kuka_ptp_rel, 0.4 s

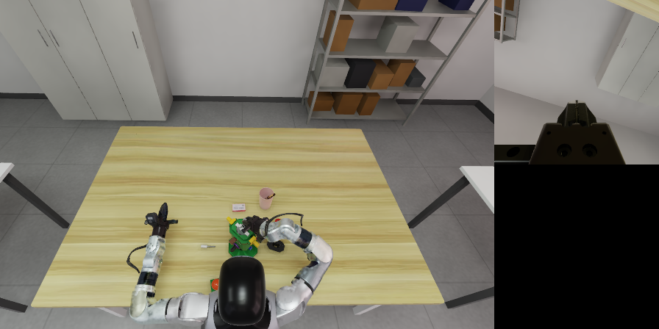R joints -82 -57 46 -17 -55 -56 43, 309 -10 262, 57 52 -64, 69 -73 1, 13. L joints -3 67 3 -2 -85 -3 0, 370 316 266, 100 0 10, 3 94 -33, 0. Camera -130 5 1116, 65 -2 -76, 0 -100 3

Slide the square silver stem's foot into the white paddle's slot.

R: PTP_REL {A1 -0.18, A2 -0.82, A3 0.17, A4 -0.39, A5 0.03, A6 1.09, A7 1.81}
R: GRIP(0.0)
